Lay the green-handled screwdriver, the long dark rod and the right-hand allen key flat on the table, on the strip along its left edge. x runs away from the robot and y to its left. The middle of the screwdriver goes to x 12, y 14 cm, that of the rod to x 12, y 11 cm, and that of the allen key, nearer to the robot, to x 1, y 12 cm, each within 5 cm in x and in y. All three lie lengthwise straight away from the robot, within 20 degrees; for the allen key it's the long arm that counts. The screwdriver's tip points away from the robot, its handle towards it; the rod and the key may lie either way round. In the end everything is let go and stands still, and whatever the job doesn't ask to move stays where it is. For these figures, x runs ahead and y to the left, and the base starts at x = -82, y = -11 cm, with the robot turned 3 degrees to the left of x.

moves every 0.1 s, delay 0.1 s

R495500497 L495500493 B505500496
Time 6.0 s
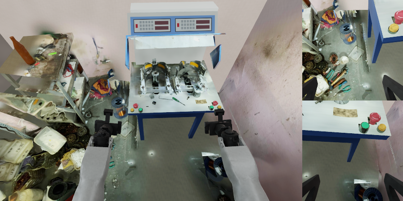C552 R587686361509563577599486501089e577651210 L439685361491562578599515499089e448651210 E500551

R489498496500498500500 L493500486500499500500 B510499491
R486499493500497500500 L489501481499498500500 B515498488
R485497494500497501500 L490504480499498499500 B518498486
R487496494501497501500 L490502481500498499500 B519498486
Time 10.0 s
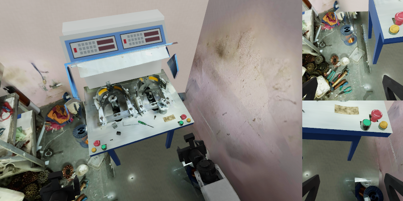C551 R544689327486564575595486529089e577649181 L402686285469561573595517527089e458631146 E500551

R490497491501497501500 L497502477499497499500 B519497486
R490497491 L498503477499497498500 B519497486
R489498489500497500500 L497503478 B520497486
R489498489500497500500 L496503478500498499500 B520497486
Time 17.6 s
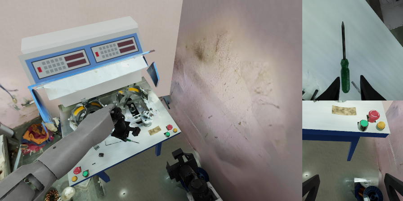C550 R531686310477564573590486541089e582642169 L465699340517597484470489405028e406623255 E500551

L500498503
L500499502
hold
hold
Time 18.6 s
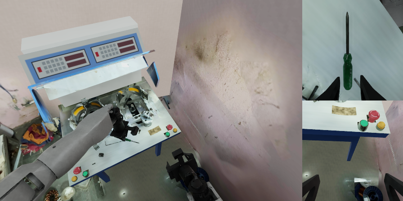C550 R531686310477564573590486541089e582642169 L463700341517597485472490404028e406624255 E500551

L505506499
L503506499
L503506499
L503505499
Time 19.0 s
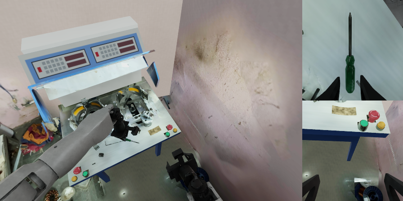C550 R531686310477564573590486541089e582642169 L463701342517597485472490404028e407624256 E500551

L504505499e500498503
L504505499e500498503
L502503498
hold
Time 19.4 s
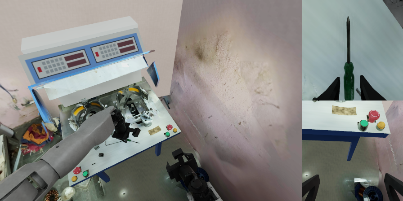C550 R531686310477564573590486541089e582642169 L465704341518597484472490405028e407624256 E500551

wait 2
L501502500
L500503500
L500503500
L499502501
L499502501
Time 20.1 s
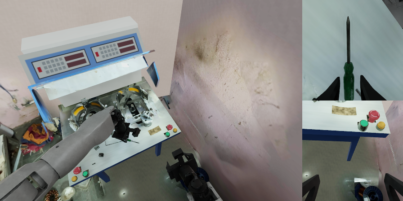C550 R531686310477564573590486541089e582642169 L465704341518597484471490405028e407624256 E500551

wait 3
L500500501500500501472
L500499501500500501472
L500499499499500500487
L501499499500501499490
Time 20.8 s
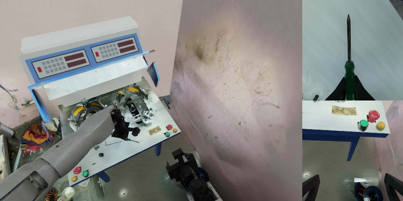C550 R531686310477564573590486541089e582642169 L464704342518597485472490404012e407624256 E500551

L501493498500501500490
L501487498499500500490
L503475499
L500467500
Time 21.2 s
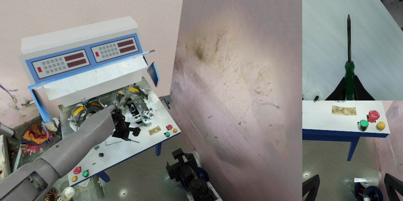C550 R531686310477564573590486541089e582642169 L466701340517597483471489405012e407623256 E500551

L498475502
L498488503
L500498499
L501499498
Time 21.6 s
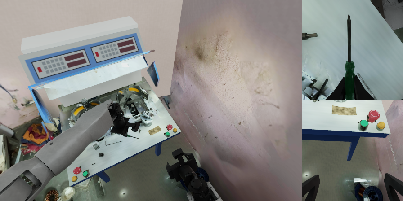C550 R531686310477564573590486541089e582642169 L465693343518597486472491404012e405621257 E500551

L500500497
hold
hold
hold
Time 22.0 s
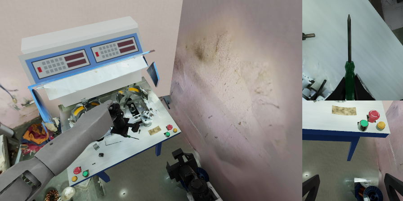C550 R531686310477564573590486541089e582642169 L465693342518597485472490405012e404621256 E500551

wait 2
L492496493501494500490
L483492486501488499490
L467490474501480498490
L458490472501476499490
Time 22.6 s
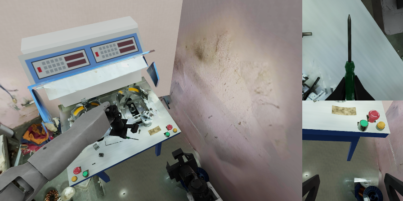C550 R531686310477564573590486541089e582642169 L461690338523597489487492401012e398620249 E500551

L465494474500482500490
L472497475500485499490
L477494482501485497490
L469490474501478495490
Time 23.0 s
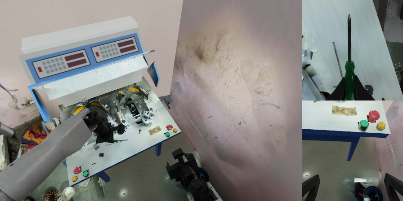C550 R531686310477564573590486541089e582642169 L449686330528596497513493401012e388616235 E500551

L457490470502472496490
L446488467502466497490e473481432
L442486466503462497490e478483425
L436484465504457497490e485487417
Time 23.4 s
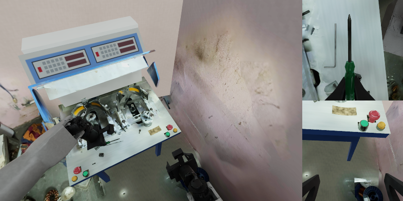C550 R531686310477564573590486541089e582642169 L439682325532595507536495407012e382614222 E500551

L431484466504454498490e493493414
L425483466504451499490e502499411
L427485468503453500490e507502417
L429487470503455500490e512505423
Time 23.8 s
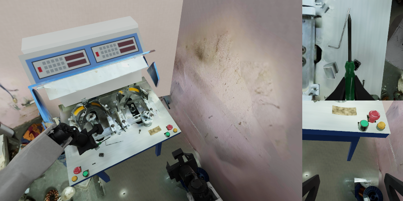C550 R531686310477564573590486541089e582642169 L429679323530593518558497419012e381613210 E500551

L436490471502459501490e514507432
L443494472500464501490e498489446
L450497476500469502490e485474462
L459499479499475502490e478467476
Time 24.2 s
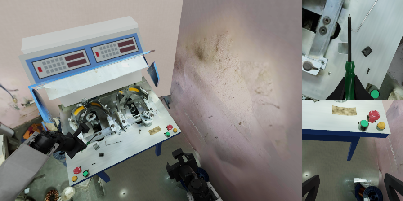C550 R531686310477564573590486541089e582642169 L417676319524592531581498442012e380611199 E500551

L468499485498482503490e476465489
L476499492498488503490e480471499
L483497499499491502490
L484498502500490503490
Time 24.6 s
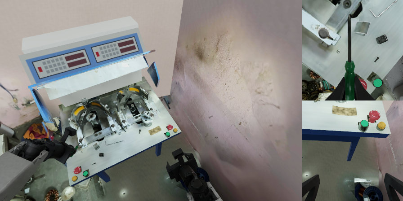C550 R531686310477564573590486541089e582642169 L406676315515593532592499460012e374602194 E500551

L483499503500488502490e489484506
L481500503499487502490e490485507
L477500506498486503490
L477502507498484503490
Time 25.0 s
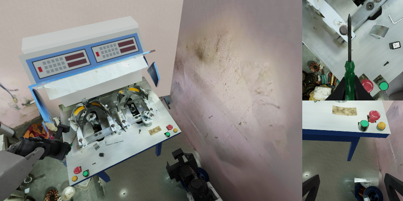C550 R531686310477564573590486541089e582642169 L399675317505594534598502479012e371597197 E500551

L480504510497483503490e496497515
L482504511496484502490e496497520
L480503516496484502490
L474501522498482504490
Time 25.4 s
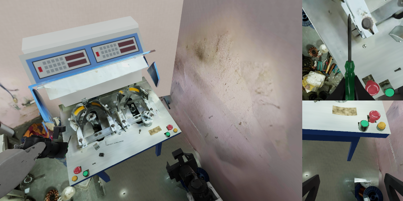C550 R531686310477564573590486541089e582642169 L392680318496597525600504502012e371598203 E500551

L479508526498480503490e512521525
L485517524497479501490e517526528
L486532526496479501490
L483541531497478502490e530539538
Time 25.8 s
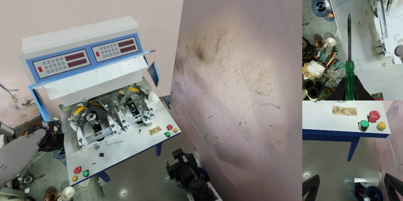C550 R531686310477564573590486541089e582642169 L383685325485597519596509527012e375605211 E500551

L493542525499484501490e522527533
L498539518500490500490e514514527
L498527512501495500490
L498514507
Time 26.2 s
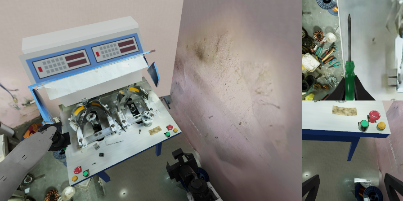C550 R531686310477564573590486541089e582642169 L382701330483597515591510540012e380612220 E500551

L498508504e494491510
L500507502e490486511
L494499504
L493497504
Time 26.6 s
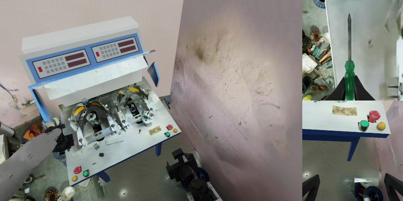C550 R531686310477564573590486541089e582642169 L383703331483597515591509540012e380611222 E500551

L498499501
hold
hold
L499500501500500500518
L500500501500500500518
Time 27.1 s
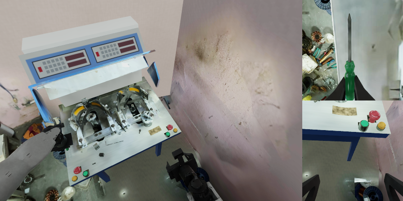C550 R531686310477564573590486541089e582642169 L382703331483597516591509540013e379610223 E500551

L500500500500500500515
hold
hold
hold
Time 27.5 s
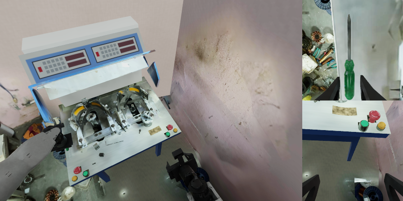C550 R531686310477564573590486541089e582642169 L382703331483597516591509540028e379610223 E500551

hold
L500490500
L500480500
L500471501
L498468501500502501500e478467505
L506460501498510500494e473456508
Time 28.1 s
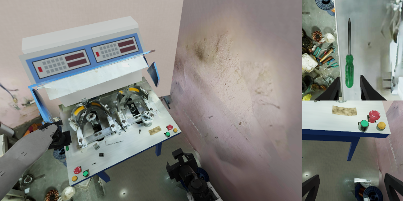C550 R531686310477564573590486541089e582642169 L383695331484597515591509540028e375604223 E500551

L509446505498517500494e472451509
L512445513501521500500
L512456514502521500500
L515476507500520500500
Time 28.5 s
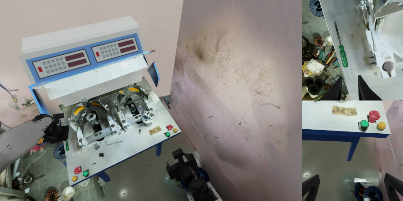C550 R531686310477564573590486541089e582642169 L388676335488598519599509514022e368591225 E500551

L520488501500519499500e492478508
L519489503501517500500e491475511
L514483508502516500500
L508478514503516501500
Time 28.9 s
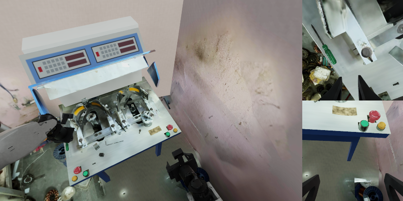C550 R531686310477564573590486541089e582642169 L398677332496598517599506490022e365584228 E500551

L509480513502515501500e494474516
L512484511500516500500e495474518
L517487509499518500500e496475520
L518487509499520500500e497473523
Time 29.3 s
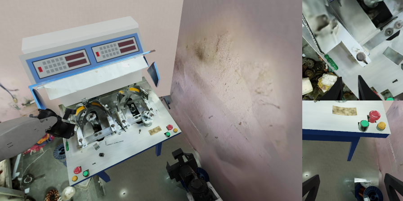C550 R531686310477564573590486541089e582642169 L401674335498598519597507477022e364578232 E500551

L519485510498523501500e498472525
L522484512498526501500e499470529
L524483512497529501500e500470532
L529485511495533502500e503469538
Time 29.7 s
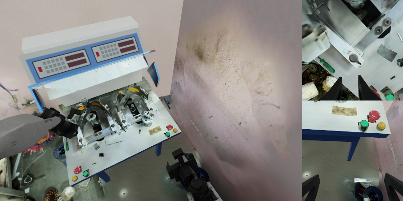C550 R531686310477564573590486541089e582642169 L404673336500598518594506465022e364575236 E500551

L533486512494537503500e505470542
L537486513492543505500e509472548
L541486514491547506500e512476552
L546488514489551508500e516481557
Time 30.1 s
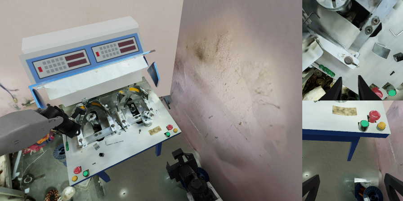C550 R531686310477564573590486541089e582642169 L409672337503599516586506449022e364572241 E500551

L547489515488554511500e520484561
L546490515488554514500e523487563
L545491515488554516500e526489563
L544492516490551517500e528492561
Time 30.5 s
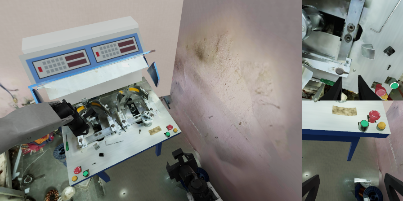C550 R531686310477564573590486541089e582642169 L420672338501600507561505421022e368570252 E500551

L542494516491548517500e530495558
L540497516493544516500e530498552
L539500515496540515500e529501546
L540504514498537513500e528504540
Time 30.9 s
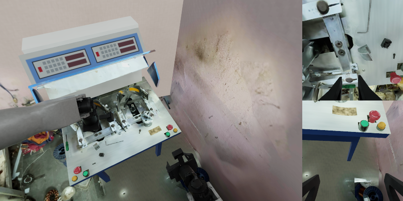C550 R531686310477564573590486541089e582642169 L431672342485599502513504401022e376570267 E500551

L540506512499533510500
L538509509500530509500
L535511508501531509500e522515519
L538515509503533508500e521521514
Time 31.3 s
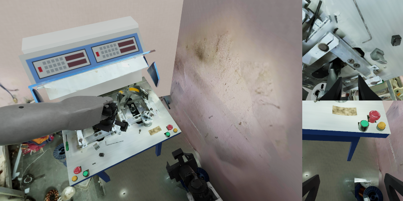C550 R531686310477564573590486541089e582642169 L444675347472595513466504406022e386573278 E500551

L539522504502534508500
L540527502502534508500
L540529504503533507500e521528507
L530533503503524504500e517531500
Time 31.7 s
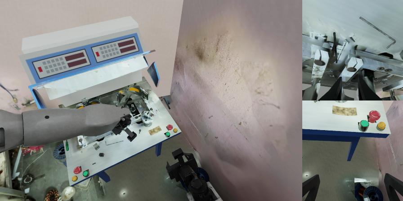C550 R531686310477564573590486541089e582642169 L459684351472590533426501433022e393581283 E500551

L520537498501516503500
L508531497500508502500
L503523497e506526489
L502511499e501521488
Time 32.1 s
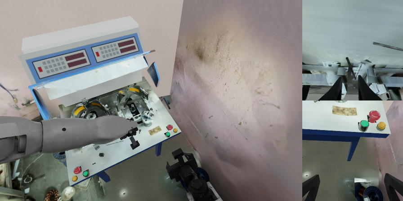C550 R531686310477564573590486541089e582642169 L464695351475589538417500445022e398589283 E500551

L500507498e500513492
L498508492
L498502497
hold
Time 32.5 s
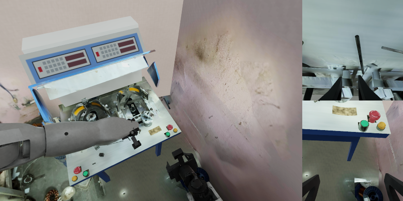C550 R531686310477564573590486541089e582642169 L465696352476589539417501445022e398593281 E500551

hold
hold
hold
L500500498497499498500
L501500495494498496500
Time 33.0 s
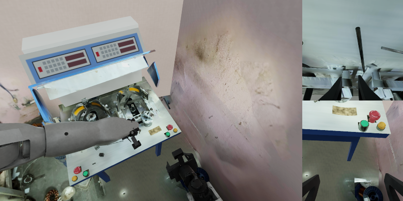C550 R531686310477564573590486541089e582642169 L465696351477590537417501445022e398594280 E500551

L502498490492495494500e494513485
L502496488491493493500e493517481
L502501479488491491500
L501506472486490491500
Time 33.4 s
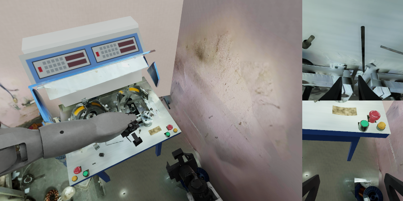C550 R531686310477564573590486541089e582642169 L467693348484596524423503437022e397597276 E500551

L501511480491493494500e498513487
L501512491496497496500e501514489
L502513494497498497500
L501514492497498498500
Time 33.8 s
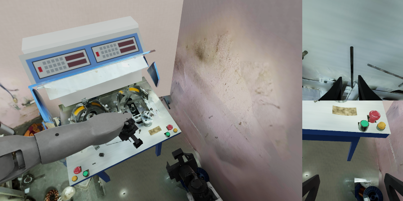C550 R531686310477564573590486541089e582642169 L466697343489599513427501431022e395600272 E500551

L502507497
L503506498
L503507500
L504508500
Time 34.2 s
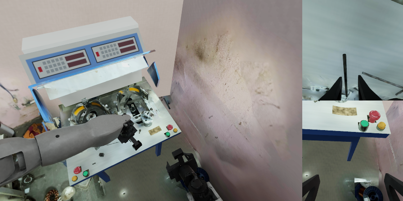C550 R531686310477564573590486541089e582642169 L465700342489599512428501430022e396601271 E500551

L504508500
L504505500
L504502499
L504500499
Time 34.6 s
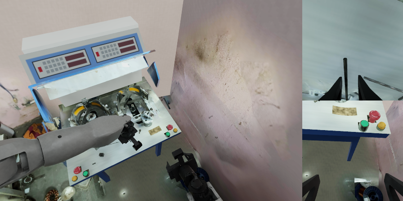C550 R531686310477564573590486541089e582642169 L465702342490599512429501430022e397602271 E500551

L503500500
L503501500
L503501500
L503500500
L502500499
hold
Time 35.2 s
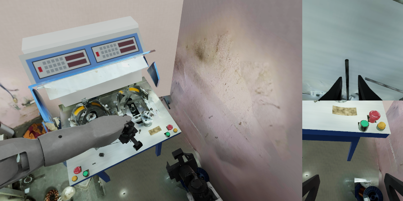C550 R531686310477564573590486541089e582642169 L466702342490599512428501430022e397603271 E500551

hold
L503501499
L506501498
L509501497
L506500498
L502501499
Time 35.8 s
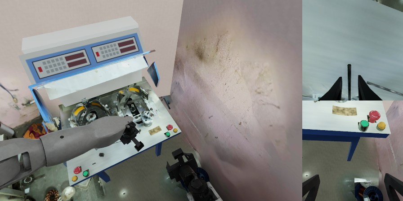C550 R531686310477564573590486541089e582642169 L469702341490599512428502430022e398603272 E500551

L500503500
L499504500
L500504500
L500503500e503506497
